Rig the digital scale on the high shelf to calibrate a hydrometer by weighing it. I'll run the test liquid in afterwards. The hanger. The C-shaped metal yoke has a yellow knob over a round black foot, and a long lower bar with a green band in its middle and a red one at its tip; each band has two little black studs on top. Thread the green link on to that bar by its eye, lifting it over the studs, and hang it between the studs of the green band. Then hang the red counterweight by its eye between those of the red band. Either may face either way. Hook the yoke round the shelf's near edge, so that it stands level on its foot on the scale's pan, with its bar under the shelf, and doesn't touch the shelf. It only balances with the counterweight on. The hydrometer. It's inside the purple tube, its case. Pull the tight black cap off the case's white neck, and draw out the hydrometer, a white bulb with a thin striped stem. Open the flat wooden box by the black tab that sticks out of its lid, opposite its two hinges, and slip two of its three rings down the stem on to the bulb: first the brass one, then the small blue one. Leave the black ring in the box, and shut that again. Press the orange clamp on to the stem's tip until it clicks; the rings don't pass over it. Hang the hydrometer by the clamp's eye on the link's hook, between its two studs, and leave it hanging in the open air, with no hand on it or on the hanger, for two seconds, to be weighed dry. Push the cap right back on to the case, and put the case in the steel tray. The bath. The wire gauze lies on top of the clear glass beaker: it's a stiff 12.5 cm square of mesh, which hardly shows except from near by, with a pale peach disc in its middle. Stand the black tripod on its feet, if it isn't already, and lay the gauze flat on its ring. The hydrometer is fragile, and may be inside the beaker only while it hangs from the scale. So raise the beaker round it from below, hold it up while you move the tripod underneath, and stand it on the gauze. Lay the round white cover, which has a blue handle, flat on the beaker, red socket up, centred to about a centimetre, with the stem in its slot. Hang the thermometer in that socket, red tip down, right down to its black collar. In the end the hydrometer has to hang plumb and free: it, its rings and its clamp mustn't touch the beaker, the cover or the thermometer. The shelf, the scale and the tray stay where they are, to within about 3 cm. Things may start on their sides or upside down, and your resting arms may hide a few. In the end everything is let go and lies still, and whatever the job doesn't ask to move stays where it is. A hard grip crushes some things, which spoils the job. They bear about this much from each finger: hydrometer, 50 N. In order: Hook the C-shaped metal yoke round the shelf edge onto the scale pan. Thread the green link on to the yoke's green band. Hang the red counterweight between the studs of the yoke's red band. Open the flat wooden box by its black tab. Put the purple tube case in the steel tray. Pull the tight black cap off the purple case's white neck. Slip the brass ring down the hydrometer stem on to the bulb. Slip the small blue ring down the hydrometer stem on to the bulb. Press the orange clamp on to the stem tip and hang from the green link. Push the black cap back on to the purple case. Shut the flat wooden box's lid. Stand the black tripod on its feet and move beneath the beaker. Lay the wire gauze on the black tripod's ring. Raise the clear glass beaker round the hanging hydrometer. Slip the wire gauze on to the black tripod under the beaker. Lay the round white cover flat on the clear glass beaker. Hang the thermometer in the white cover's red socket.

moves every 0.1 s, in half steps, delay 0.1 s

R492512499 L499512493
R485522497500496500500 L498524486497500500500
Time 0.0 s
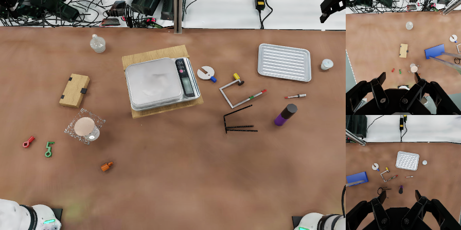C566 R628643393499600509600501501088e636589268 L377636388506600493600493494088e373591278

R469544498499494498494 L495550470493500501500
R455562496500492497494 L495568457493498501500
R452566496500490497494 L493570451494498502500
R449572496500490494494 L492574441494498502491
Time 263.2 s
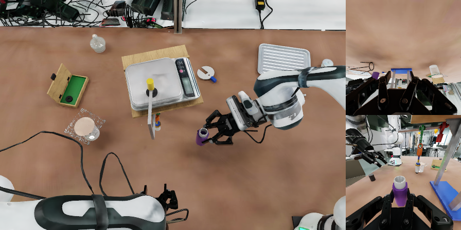C566 R528713323413539470468501595040e643598287 L489710280497572570401505491062e397589246

L493532421463500500500
L493536414460500500500
L493530427466500500500
L493532421463500500500
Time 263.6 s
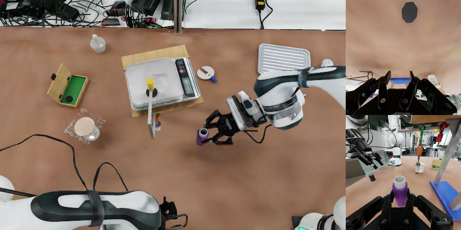C566 R528713323413539470468501595040e643598287 L489716268497584555401504489062e396589247

L494534413457498499500
L495528426465500499500
L493528424465500499500
L494530419462500498500
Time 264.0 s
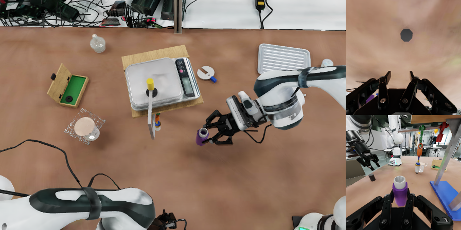C566 R528713323413539470468501595040e643598287 L488721258498592540401503487062e395588247

L494534410456498498500
L496532412459498498500
L498524436469500498500
L499520443475500498500
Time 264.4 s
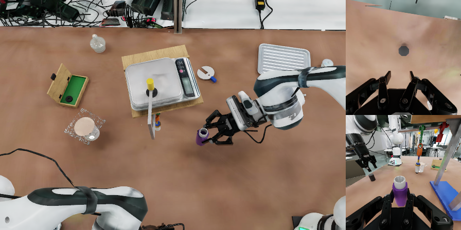C566 R528713323413539470468501595040e643598287 L487725247498597523401502486062e395588247

L500520448475500498500
L501520449476500500500
L503516463483500499500
L504516468486500499500
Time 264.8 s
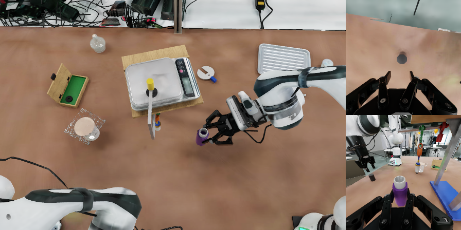C566 R528713323413539470468501595040e643598287 L487727241499599513401501485062e395588246

L505516469486500499500
L507516468486500499500
L508516472487500498500
L508516472487500498500
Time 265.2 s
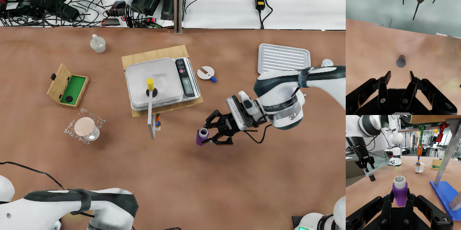C566 R528713323413539470468501595040e643598287 L486728238499600508401500485062e395588246

L508518472489500499500
L508518475489500499500
L509516479492500499500
L510516484493500498500
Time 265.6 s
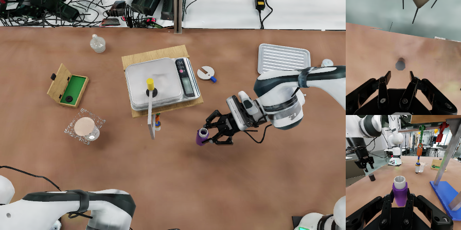C566 R528713323413539471468501595040e643598287 L486729236500600504401500485062e395588246

L510516487494500500500
L511514488
L509514489
L509514489
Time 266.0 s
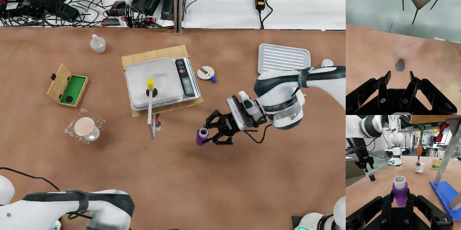C566 R528713323413539471468501595040e643598287 L486729235500600503401500485062e395588246

L509514489
L511514491
L511514491
L510512494
L510510494
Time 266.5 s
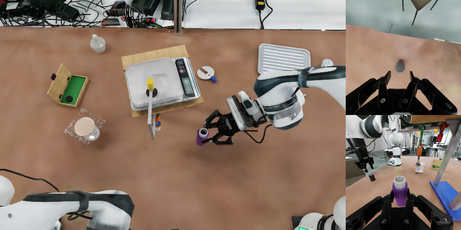C566 R528713323413539471468501595040e643598287 L486730234500600502401500485062e396589246

L510508494
L510506494
L510506494
L510506497
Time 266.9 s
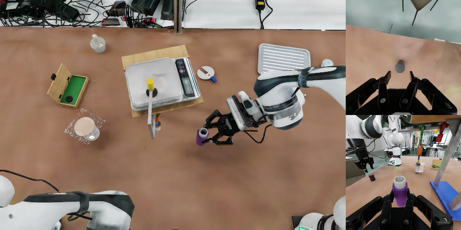C566 R528713323413539471468501595040e643598287 L486730234500600501401500485062e396589245

L509504498
L510504499
L510504499
L510502499
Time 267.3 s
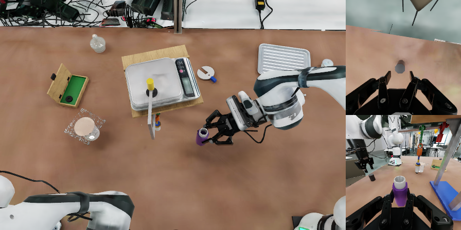C566 R528713323413539471468501595040e643598287 L486731234500600501401500485062e396589245

L508502501
L508502501
L508502501
L508502501
L508500501
L507500499
L506500500
hold
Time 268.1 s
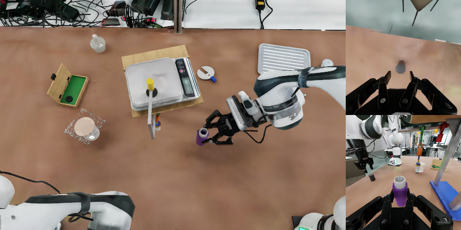C566 R528713323413539471468501595040e643598287 L487731233500600501401500485062e397589245

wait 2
R495504491499498498490 L501506502
R491506484497496497490 L501512502
R478514461491490492490 L501528502
R466522442487486488490 L501542502
R459530424482482489490 L501552502
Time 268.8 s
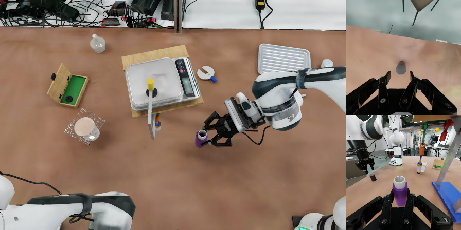C566 R527713321414540469467502594040e642598287 L487732233500600500401500485062e398589244

R456534417481480490490 L500556503
R461530433482482494490 L498546504
R460534434480482501490 L500538503
R458536436478482505490 L500530503
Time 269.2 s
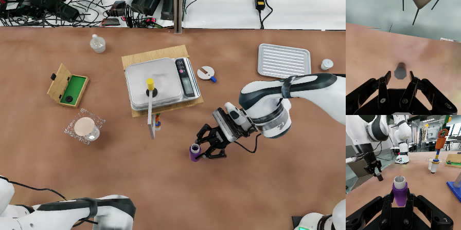C566 R521717307420543458458510590040e637599289 L487740233500600501401500485062e404592241

R457532447479484510490 L501522502
R450532445481484511490 L501518502
R445532442483482514490 L501516502
R449528449486484514490 L501514502
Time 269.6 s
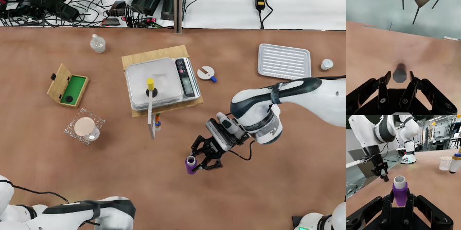C566 R518722297424539448450516585040e635604295 L487744233499600501401500485062e407593240

R444530443490482516490 L501510502
R441530440491480518490 L501508502
R447528448494482518490 L500504500
R442528444499480517490
